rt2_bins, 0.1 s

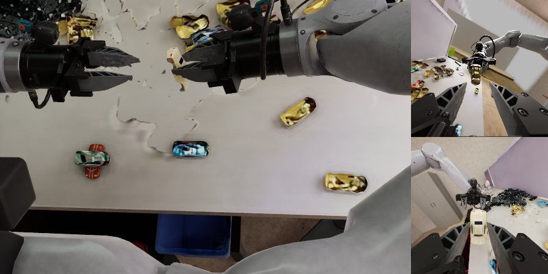R 367 -39 249, 0 98 -21, 91 -9 -41, 30. L 357 40 248, -2 -100 -8, -90 -2 44, 44. Camera -3 -202 864, 38 18 -91, 7 -98 -16

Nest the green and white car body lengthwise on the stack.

0 125 124 114 100 121 133 186 123 140 116 154 119 125 114
